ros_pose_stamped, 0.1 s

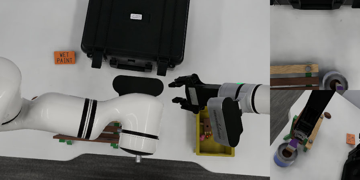R 352 -79 172, 16 67 -72, 80 33 49, 35. L 249 3 136, 9 1 -100, 3 -100 0, 10. Camera 156 3 975, 23 2 -97, 10 -99 0
right_pose: {position: {x: 0.3518, y: -0.0789, z: 0.1721}, orientation: {x: -0.451, y: -0.810, z: -0.361, w: 0.100}}
right_gripper: {position: 0.0351}
left_pose: {position: {x: 0.2494, y: 0.0026, z: 0.1364}, orientation: {x: -0.999, y: -0.013, z: -0.046, w: 0.002}}
left_gripper: {position: 0.0100}

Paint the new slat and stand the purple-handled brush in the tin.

right_pose: {position: {x: 0.3519, y: -0.0787, z: 0.1721}, orientation: {x: -0.452, y: -0.809, z: -0.361, w: 0.100}}
right_gripper: {position: 0.0352}
left_pose: {position: {x: 0.2483, y: 0.0023, z: 0.1297}, orientation: {x: -0.999, y: -0.014, z: -0.045, w: 0.001}}
left_gripper: {position: 0.0000}
